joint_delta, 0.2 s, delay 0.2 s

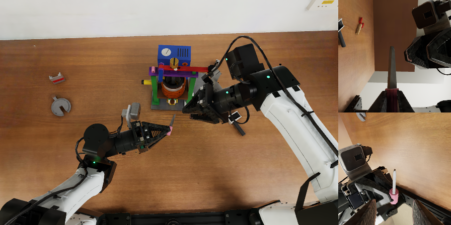R joints 15 91 82 -64 -47 37, 289 -38 237, -1 75 -66, -24 -65 -73, 35. L joints -16 81 18 59 60 -88, 252 29 199, 26 -97 -2, 2 -2 100, 12. Camera 70 30 787, 37 -2 -93, -3 -100 1

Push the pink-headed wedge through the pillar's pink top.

R513486481520499521500 L500500500500498500488
